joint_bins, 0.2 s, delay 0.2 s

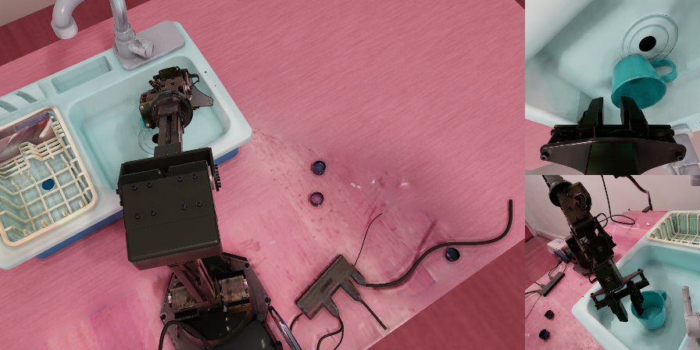R joints -21 0 37 -3 23 20, 304 -123 80, 45 -20 -87, 59 80 12, 19. Camera -123 2 723, 35 -23 -91, -55 -84 0

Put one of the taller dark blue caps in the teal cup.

119 118 124 133 149 121 219
